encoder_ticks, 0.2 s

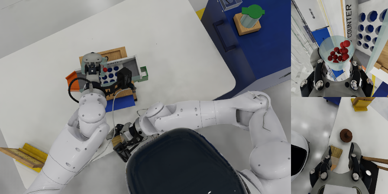R joints -43 -61 15 -93 -84 -26 13, 326 93 78, 14 79 -60, 90 14 41, 55. L joints 15 -60 -21 -103 95 -36 -48, 555 11 312, 77 -35 -53, -44 31 -84, 75. Camera 195 26 1299, 17 -11 -98, -52 -85 0
1564,1358,2217,986,1095,1747,2195,55,2220,1368,1814,875,3126,1638,1498,75

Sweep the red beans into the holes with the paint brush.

1610,1378,2184,990,1023,1700,2127,55,2215,1364,1831,865,3148,1636,1478,35
